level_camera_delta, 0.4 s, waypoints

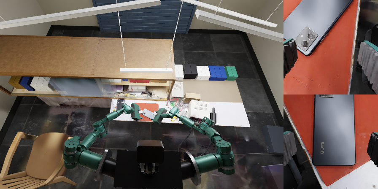R 134 1458 539, -39 86 32, 51 -8 86, 80. L 7 1463 548, 51 86 5, 8 1 -100, 69. Camera 1528, 1 88 47, 100 -1 0

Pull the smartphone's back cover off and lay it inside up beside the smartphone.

R502505504500499499500 L505502502500502501500
